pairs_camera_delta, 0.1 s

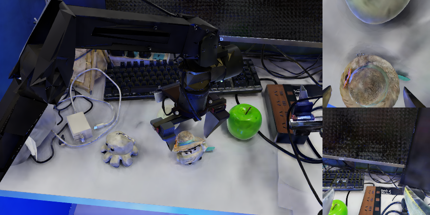R 297 -31 567, 2 -73 69, 99 -6 -10, 88. L 60 70 693, -3 76 64, 88 -28 38, 87. Camera 565, 0 -75 -66

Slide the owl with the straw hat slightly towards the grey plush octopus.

R: position x=+0 y=+0 z=+0 | L: position x=+0 y=+10 z=+12 rotation rx=+0.9 ry=+0.0 rz=-0.2 grip=+1
